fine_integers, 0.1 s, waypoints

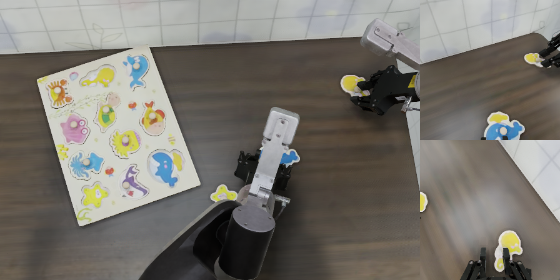R 548 -285 43, 31 49 -82, 84 -54 0, 25. L 437 -97 45, 66 -25 -71, -37 -93 -1, 25. Camera 163 23 978, 32 -3 -95, -8 -100 0
54846,-28461,4326,-24041,-13194,-7625,2502,43716,-9653,4462,27377,-5329,11296,2458

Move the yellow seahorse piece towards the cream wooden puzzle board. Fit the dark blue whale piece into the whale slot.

55999,-29762,4580,-23745,-13448,-7721,2500,42791,-11259,4595,27339,-4983,11319,2542
